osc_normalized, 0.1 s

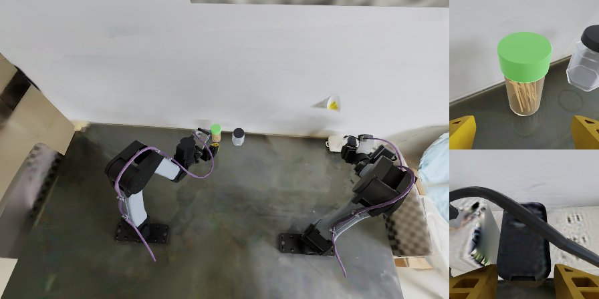R 407 -537 54, 84 -2 -54, -4 -100 -2, 39. L 397 94 65, 81 -44 -38, -48 -88 1, 70. Camera -112 -8 930, 48 3 -88, 7 -100 0

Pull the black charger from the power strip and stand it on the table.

[0.000, 0.000, 0.000, 0.000, 0.000, 0.000, 0.17, 0.002, 0.002, 0.000, 0.000, 0.000, 0.000, -0.50]
